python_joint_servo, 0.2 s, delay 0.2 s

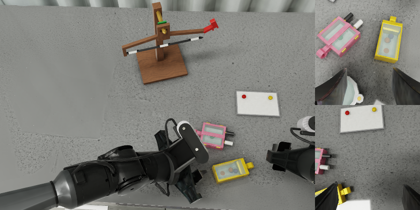R joints 15 48 -43 -6 56 27, 206 -246 131, 55 8 -83, -7 -99 -14, 69. L joints -63 83 -57 1 28 -1, 189 -44 90, 32 -54 -78, -86 -50 0, 49. Camera -1 -5 715, 46 7 -88, 6 -100 -4
right.servo_j([0.271, 0.844, -0.758, -0.102, 0.976, 0.466])
right.gripper.move(0.069)
left.servo_j([-1.100, 1.441, -1.000, 0.011, 0.492, -0.010])
left.gripper.move(0.049)

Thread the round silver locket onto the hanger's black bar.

right.servo_j([0.630, 1.102, -0.911, -0.149, 1.045, 0.493])
right.gripper.move(0.074)
left.servo_j([-0.981, 1.054, -0.755, 0.255, 0.634, -0.348])
